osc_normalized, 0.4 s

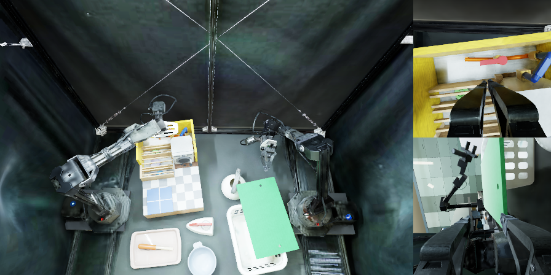R 173 -259 155, -98 18 -9, 9 -1 -100, 36. L 307 211 223, 41 2 -91, 7 -100 1, 0. Camera -218 11 1244, 44 0 -90, 2 -100 0

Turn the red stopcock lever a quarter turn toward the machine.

[0.014, 0.001, 0.039, -0.001, -0.036, -0.037, -0.19, 0.000, 0.000, 0.000, 0.000, 0.000, 0.000, 1.00]
